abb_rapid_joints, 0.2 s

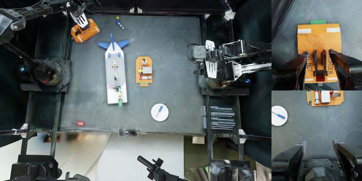R joints 1 -50 41 -1 70 3, -3 -262 256, 0 48 -88, 100 0 0, 51. L joints 63 4 34 -7 39 32, 312 298 61, 15 -18 -97, -81 -59 -2, 40. Camera -248 -16 963, 18 0 -98, 3 -100 0
T_ROB_R: MoveAbsJ [1.0,-50.2,40.8,-0.8,69.6,2.5], vmax, fine, tool0;
T_ROB_R: g_MoveTo 50.6;
T_ROB_L: MoveAbsJ [62.8,3.5,34.2,-6.8,39.3,31.5], vmax, fine, tool0;
T_ROB_L: g_MoveTo 40.0;

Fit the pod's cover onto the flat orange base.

T_ROB_L: MoveAbsJ [62.4,4.1,35.0,-6.9,39.0,31.6], vmax, fine, tool0;
T_ROB_L: g_MoveTo 41.0;
